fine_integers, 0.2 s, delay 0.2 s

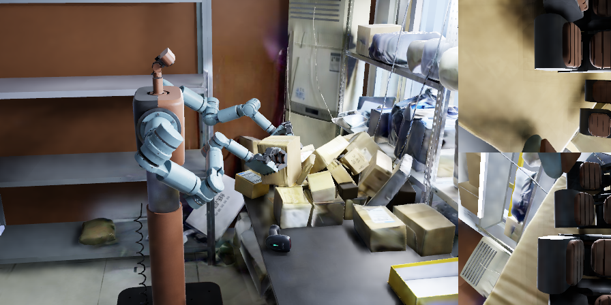R 507 -53 297, 56 50 66, -58 -33 75, 0, tips -72 -84 97, -68 -95 101, -40 -87 81, -14 -82 63, 5 -90 45. L 595 101 266, -22 -97 14, 45 -23 -86, 36, tips -73 78 104, -74 121 111, -54 139 112, -12 83 62, 8 92 54. Base. Head 0 50. Camera 46 -1874 966, 12 93 -34, 99 -13 0
50712,-5260,29675,3591,9680,20093,0,-7152,-8372,9672,-6754,-9542,10111,-3966,-8747,8078,-1412,-8186,6256,509,-8975,4543,59529,10145,26608,6922,18033,-21963,3646,-7310,7837,10432,-7441,12071,11061,-5432,13906,11166,-1208,8276,6219,829,9202,5360,0,0,0,0,8726

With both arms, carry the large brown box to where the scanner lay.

50182,-4967,30421,3530,9754,20070,0,-7083,-8325,9703,-6732,-9486,10066,-3959,-8721,8042,-1410,-8146,6166,500,-8950,4432,58809,10332,27335,6945,18073,-21992,3666,-7304,7862,10408,-7420,12018,11041,-5515,14122,11210,-1207,8263,6190,829,9176,5289,0,0,-5,0,8711
